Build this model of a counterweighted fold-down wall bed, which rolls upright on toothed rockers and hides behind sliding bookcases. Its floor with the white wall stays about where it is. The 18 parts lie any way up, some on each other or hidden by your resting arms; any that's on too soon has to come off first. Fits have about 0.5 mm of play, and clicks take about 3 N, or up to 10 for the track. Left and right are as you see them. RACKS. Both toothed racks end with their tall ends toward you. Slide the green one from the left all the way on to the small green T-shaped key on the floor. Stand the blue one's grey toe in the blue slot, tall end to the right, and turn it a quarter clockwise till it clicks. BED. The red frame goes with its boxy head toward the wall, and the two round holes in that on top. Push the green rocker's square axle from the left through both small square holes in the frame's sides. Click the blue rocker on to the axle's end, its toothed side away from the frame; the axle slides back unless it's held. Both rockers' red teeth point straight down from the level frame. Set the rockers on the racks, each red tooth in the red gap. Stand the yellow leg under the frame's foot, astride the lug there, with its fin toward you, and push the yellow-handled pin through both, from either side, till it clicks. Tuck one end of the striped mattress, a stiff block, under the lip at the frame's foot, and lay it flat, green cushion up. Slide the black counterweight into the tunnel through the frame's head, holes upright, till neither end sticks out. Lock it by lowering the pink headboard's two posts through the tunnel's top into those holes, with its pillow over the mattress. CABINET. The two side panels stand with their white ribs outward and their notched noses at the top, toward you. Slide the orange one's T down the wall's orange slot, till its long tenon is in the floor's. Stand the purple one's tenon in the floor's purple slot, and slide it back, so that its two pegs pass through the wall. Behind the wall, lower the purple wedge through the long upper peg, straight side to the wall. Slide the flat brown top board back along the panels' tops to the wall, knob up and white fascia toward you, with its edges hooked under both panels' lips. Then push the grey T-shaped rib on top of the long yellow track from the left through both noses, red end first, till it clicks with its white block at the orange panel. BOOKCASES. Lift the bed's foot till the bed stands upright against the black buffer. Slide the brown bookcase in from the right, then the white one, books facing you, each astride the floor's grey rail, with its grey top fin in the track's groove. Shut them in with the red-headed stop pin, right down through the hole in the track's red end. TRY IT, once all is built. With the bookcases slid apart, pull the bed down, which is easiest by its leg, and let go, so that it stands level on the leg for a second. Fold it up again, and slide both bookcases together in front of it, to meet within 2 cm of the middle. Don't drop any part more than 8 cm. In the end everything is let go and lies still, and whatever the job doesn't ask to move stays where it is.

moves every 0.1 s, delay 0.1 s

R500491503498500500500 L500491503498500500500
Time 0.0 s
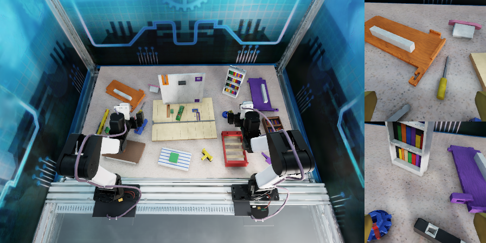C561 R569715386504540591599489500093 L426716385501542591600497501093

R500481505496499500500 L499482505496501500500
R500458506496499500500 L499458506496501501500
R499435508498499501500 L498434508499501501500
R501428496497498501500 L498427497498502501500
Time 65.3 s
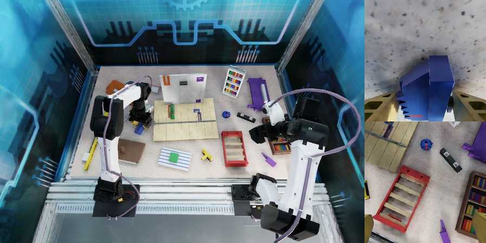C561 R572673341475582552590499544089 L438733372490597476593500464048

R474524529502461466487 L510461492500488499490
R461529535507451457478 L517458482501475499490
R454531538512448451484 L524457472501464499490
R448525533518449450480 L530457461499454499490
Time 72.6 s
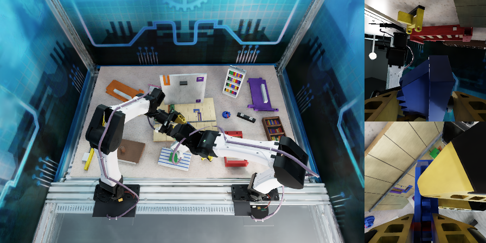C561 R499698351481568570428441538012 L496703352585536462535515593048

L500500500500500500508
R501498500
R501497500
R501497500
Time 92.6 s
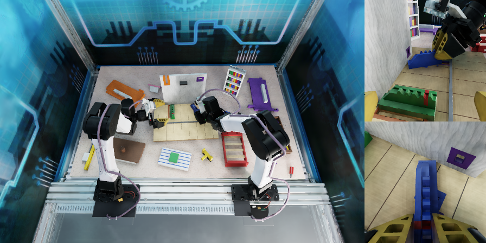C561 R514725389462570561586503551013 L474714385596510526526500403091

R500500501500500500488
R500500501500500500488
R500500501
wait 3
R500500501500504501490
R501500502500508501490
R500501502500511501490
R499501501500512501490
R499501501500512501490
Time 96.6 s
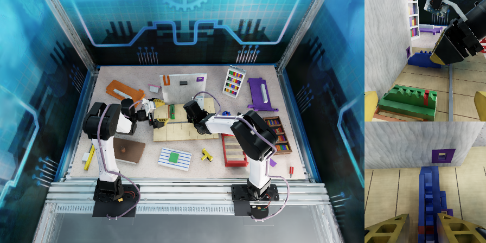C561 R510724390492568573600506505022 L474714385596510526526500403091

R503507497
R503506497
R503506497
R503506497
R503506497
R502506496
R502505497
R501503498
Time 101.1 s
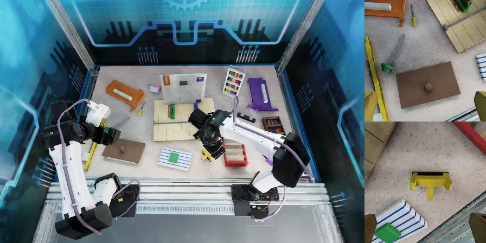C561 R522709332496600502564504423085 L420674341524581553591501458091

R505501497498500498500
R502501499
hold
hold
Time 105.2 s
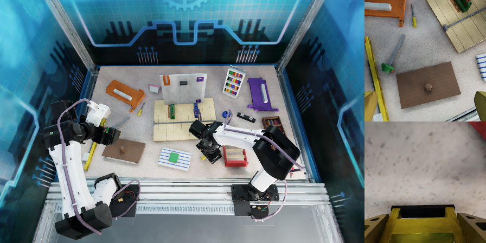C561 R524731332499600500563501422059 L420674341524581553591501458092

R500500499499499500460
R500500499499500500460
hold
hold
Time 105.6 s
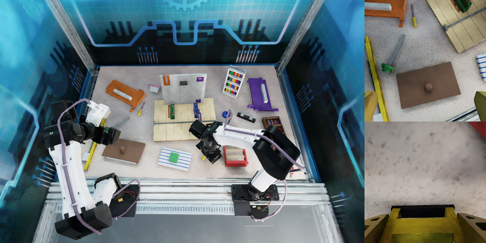C561 R524731332499600500563501423059 L420674341524581553591501458092

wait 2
R502492498499499499490
R504483497
R498473503500495499490
R491463510502491501490
R473460526505477504490
R463465535505464504490
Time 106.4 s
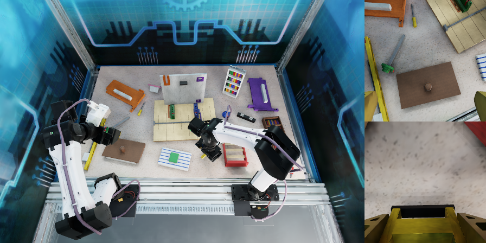C561 R522725334499600500568501426059 L420674341524581553591501458092

R458473541506454502490
R457480541506449500490
R460491539504447497490
R460499539503446495490
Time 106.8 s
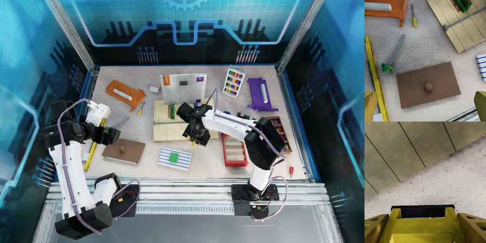C561 R507718348494600505591507460059 L420674341524581553591501458092

R472510528500459494490
R485515516498471493490
R498508505498484494490
R500499502500491497490
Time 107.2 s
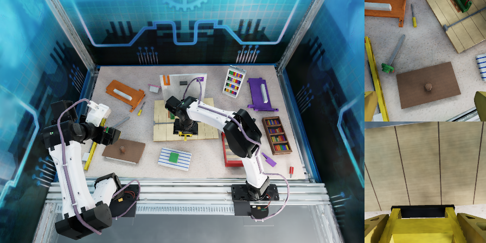C561 R497723357497600501600503497059 L420674341524581553591501458092

R500492502502495499490
R499491503502498500490
R499491504
R498491504
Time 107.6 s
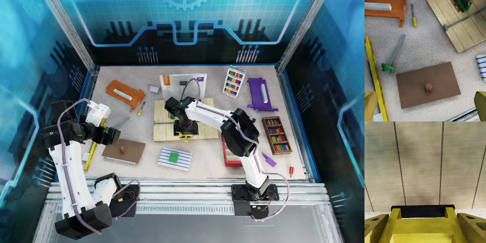C561 R498724356499600500600501502059 L420674341524581553591501458092

R498492504
R499494503
R500496501
R500497500
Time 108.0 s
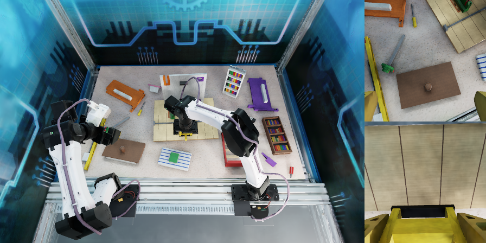C561 R498723357499600501600501503059 L420674341524581553591501458092

R500498500
R499498500
R499498500
R499498500
R499498500
R499498500
R499498500
R499498500
hold
R498502500
R498506500500499502490
R498508500
R498510500
R498513500
R498514500
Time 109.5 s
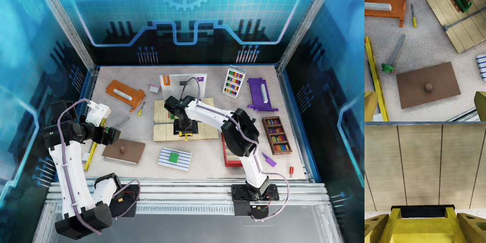C561 R498723357500600501600500503059 L420674341524581553591501458092

R498514499
R498514499
R498512500
R498510500
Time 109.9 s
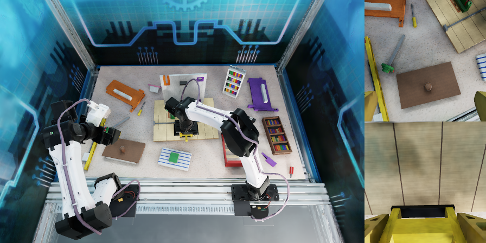C561 R498725357500600501600500503059 L420674341524581553591501458092

R497509500
R498509500
R498508500
R498508500
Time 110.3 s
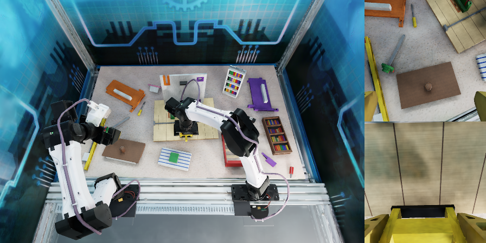C561 R498726357499600501600501503059 L420674341524581553591501458092

R498507499
R498505500
R499503499
R499502499
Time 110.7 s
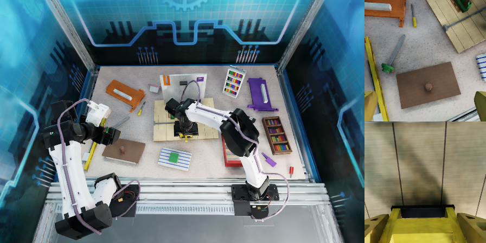C561 R498727357499600502600501504059 L420674341524581553591501458092

hold
hold
hold
R501501499499500499516
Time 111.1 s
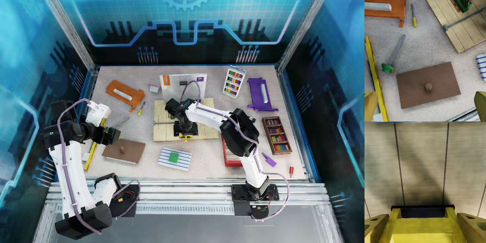C561 R498727357498600502600502504059 L420674341524581553591501458092

R501501500499500499516
R501501500499500499514
hold
hold
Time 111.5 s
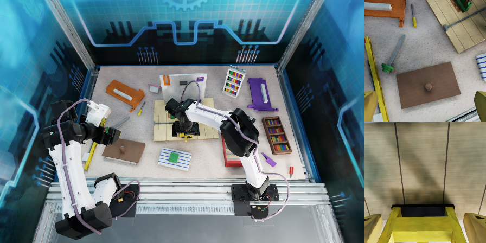C561 R498727357498600502600502504073 L420674341524581553591501458092

hold
hold
hold
hold
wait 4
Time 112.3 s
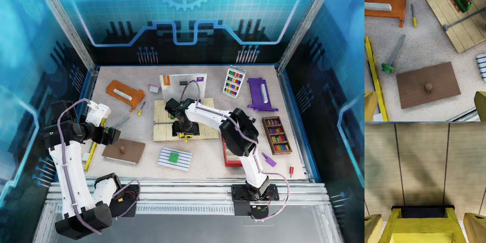C561 R498727357498600501600502504073 L420674341524581553591501458092

hold
hold
hold
R500493500 L493507507496501505490
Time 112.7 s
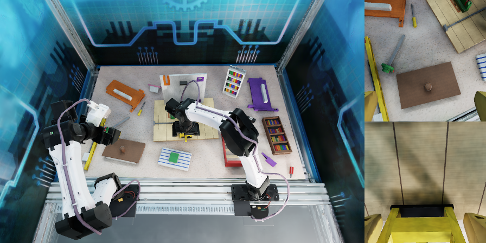C561 R498727357499600501600501504073 L420674341524581553591501458092

R501486499501500500500 L487515514493502510490
R502479499 L475534531485505520465
R503475497 L466548545480509530470
R502468497501499501500 L463558551478513537466
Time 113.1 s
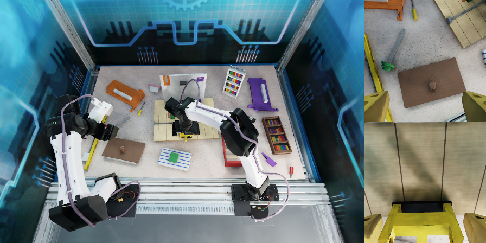C561 R498725357499600500600501504073 L418681346521588543589501454061

R501461497501498502500 L461560552480515541481
R513452504502497505500 L466552545485516542490
R526446511503496508500 L469546541487517541500
R547440516504495510500 L477532531491514533500
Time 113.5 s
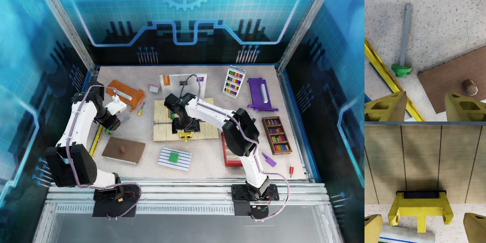C561 R499719358499600499600501505073 L412703361497599516577512437034

R559438518506493512500 L481521522494510526500
R569441510508490513500 L485506511497506518500
R574447500508488512500 L487498506499503513500
R572453490510486511500 L489496502499502510500
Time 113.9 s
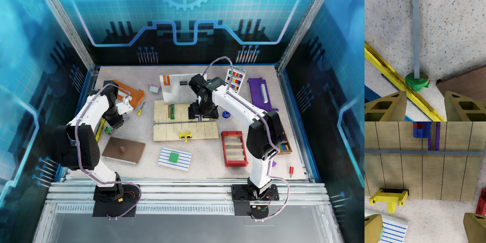C561 R519701366487599506599512506073 L410712368480597511567522429034

R567456486512485510500 L491497500498502508500
R566459476516483509500 L492497499498502507500
R566460470519482508500 L493498498498502507500
R565463458524481505500 L494499498497501506500
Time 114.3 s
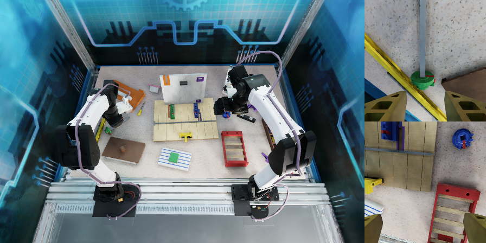C561 R545687364477596517597520515073 L408711369477597512566525429034

R560464452529481502500 L496500497497501504500
R545472449529480497500 L497500497498501502500
R533478452529480493500 L499500496
R517488463523483492500 L500500496
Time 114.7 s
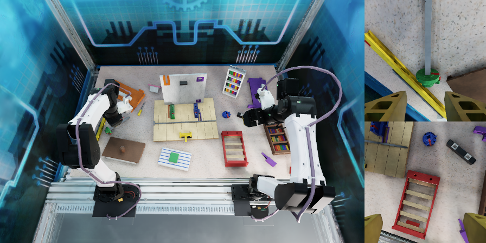C561 R569675349475589539595514527073 L407710370473595512564527428034

R509495472518486493500 L500500496
R500499486512489495500 L501500496
R496500495508491498500 L501500496
R494500500506493500500 L501500497
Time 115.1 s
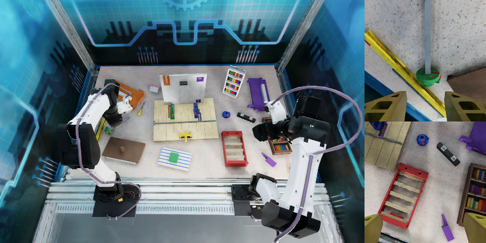C561 R574673340478584550593502537073 L407710369472595511563527428034

R494500501505495501500 L501500498
R495501501504497501500
R495501501504498501500
R496499502504499500500
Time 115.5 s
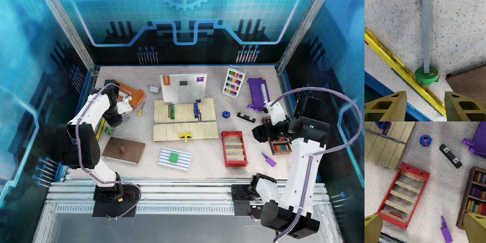C561 R573674339476584549591502540073 L407711369472596510563526427034

R498496503505499500500
R500496505504500500500
R501498505
R501499505
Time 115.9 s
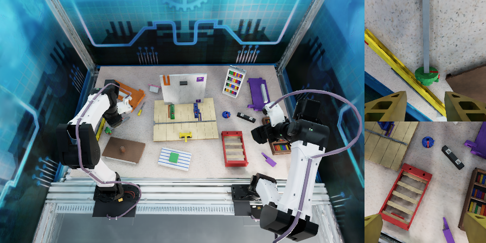C561 R572673339475582551591502541073 L407711369472596510563526427034

R501499503
R501499502
hold
hold
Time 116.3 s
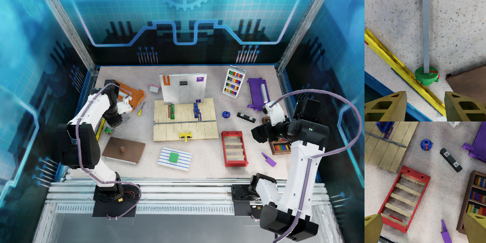C561 R573673340475581553591501541073 L407711369472596510563526427034

hold
L496512502
L492524506502500500500
L489535507
L487537512503500501500
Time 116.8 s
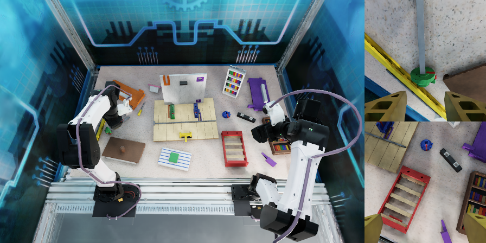C561 R573673340475581553591501541073 L407714367472596509563525427034

L489529515504500500500
L490527515503500500500
L491525513503500500500
L491525510
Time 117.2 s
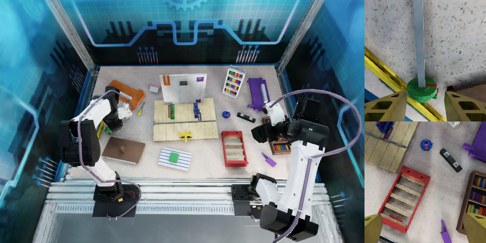C561 R573673340475581553591501541073 L404721368472596510563526427034

L492525508
L492522508
L493520508
L493518507
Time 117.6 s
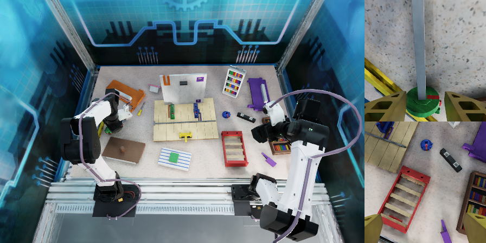C561 R573673340475581553591501541073 L403726369472595511563527427034

L494518505500500500500
L494518504
L494519503499499500500
L494516503
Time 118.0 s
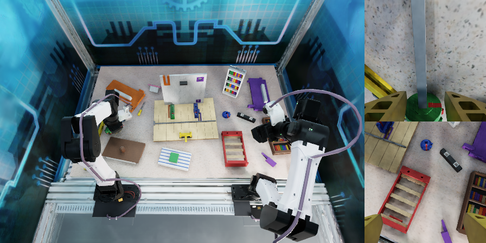C561 R573673340475581553591501541073 L402728369472595511563527427034

L495513503
L495511503
L495510503
L495511503
L495511502
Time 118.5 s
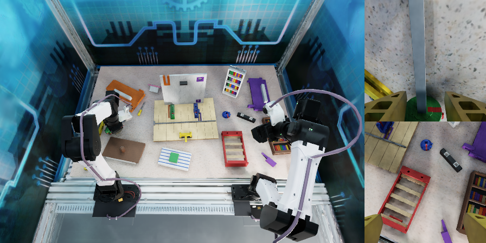C561 R573673340475581553591501541073 L402729370472595510563527427034

L497509502
L498505501
L500501502
hold
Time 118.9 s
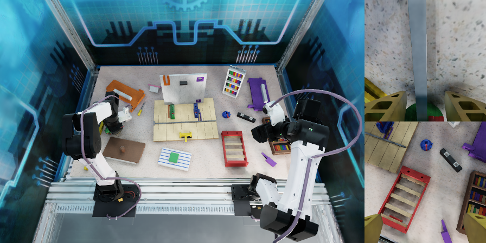C561 R573673340475581553591501541073 L401732370472595510564526427034

hold
hold
hold
L500500499499500500466
L500500499499500500466
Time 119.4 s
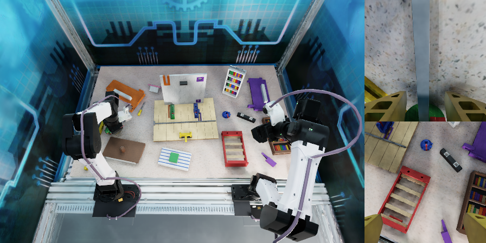C561 R573673340475581553591501541073 L401732370472595510563527427024

L500501499499500500487
L500500500500500500492
L500500500500500500492
L500500500500500500492
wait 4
L500492498499499500492
L500483496
L500474500499495500492
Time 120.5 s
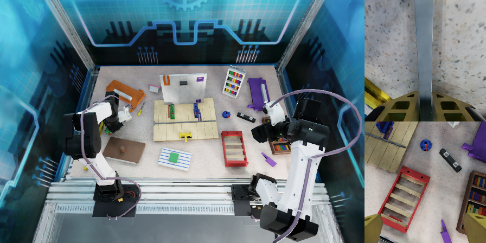C561 R573673340475581553591501541073 L401732370472595510563526427009

L499466505500491499492
L498467516502481499492
L496475521501473498492
L496488520498465498492
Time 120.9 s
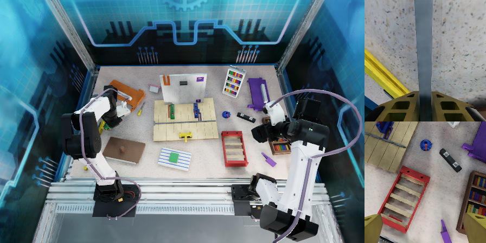C561 R573673340475581553591501541073 L401724375472595509569527433009

L496497516495460498492
L497500513495456500492
L496498512496454501492
L497503508496457502492
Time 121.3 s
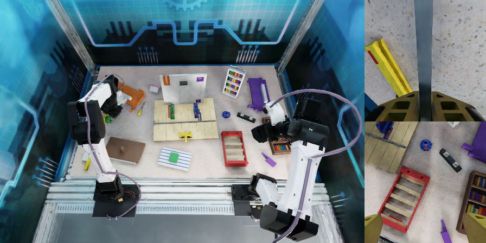C561 R573673340475581553591501541073 L399725385472596498589525461009

L497508504496460503492
L499514497496472502492
L500516493496484501492
L501512490497492500492
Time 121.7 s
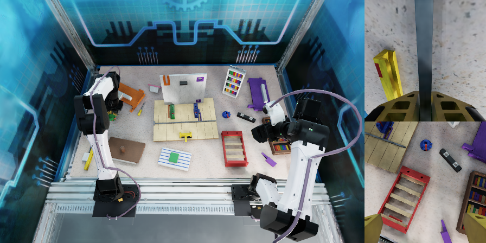C561 R573673340475581553591501541073 L398730389473595488596526491009

L501509491497495500492
L500507492497496500492
L500505495498497500492
L500505495498497500492
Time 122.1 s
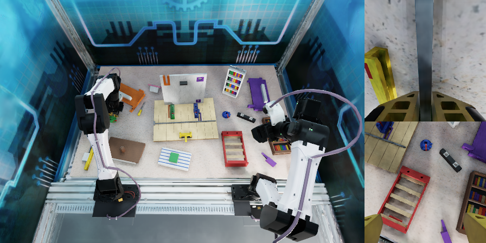C561 R573673340475581553591501541073 L398732388473595486596526494009

L500505495498497500492
L500505495498497500492
L500505495498497500492
L500505495498498500492
L500504495
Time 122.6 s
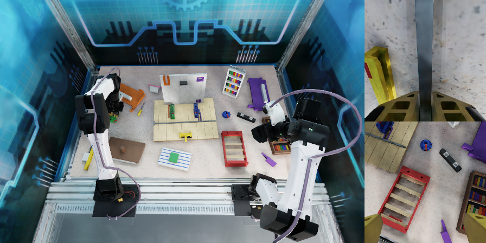C561 R573673340475581553591501541073 L398732388473595485596526495009

L500504495
L500504495
L500504496
L500504496
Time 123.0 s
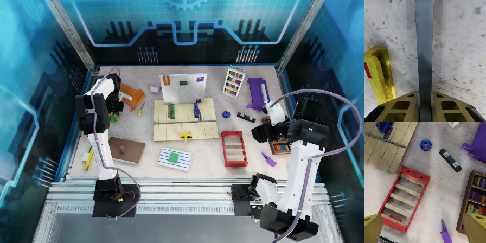C561 R573673340475581553591501541073 L398732388474595485596526497009

L500504496
L500504496
L499503496
L500503496
L500503496
L500503496
L500503496
L500502496
L499502496
L499502496
L500502496
L500502496
L500502496
L500502496
L500501498499500500492
L500500499
L500500499499500500514
L500500499500500500512
L500500499500500500509
L500500500500500500500
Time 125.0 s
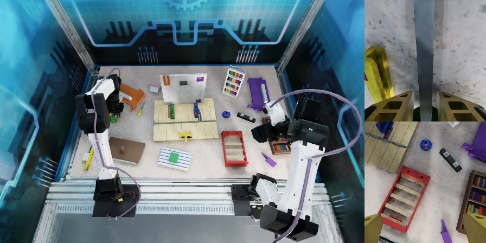C561 R573673340475581553591501541073 L398733387473595484596527497020

L500500500
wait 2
L503494500
L506487501
L508479501
L510472502
L512463508502500498500
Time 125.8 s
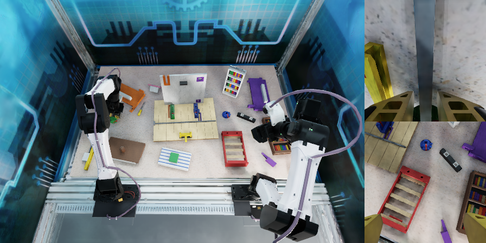C561 R573673340475581553591501541073 L398733386473595481596527497020

L514454515506500498500
L509451521513496495509
L503453521518492493509
L494458518523488491516
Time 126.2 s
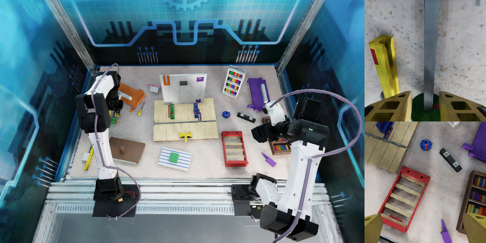C561 R573673340475581553591501541073 L399728387476595480597525500026

L485457520529486491512
L479454520534485491508
L479453525538486491500
L483456526539489490500
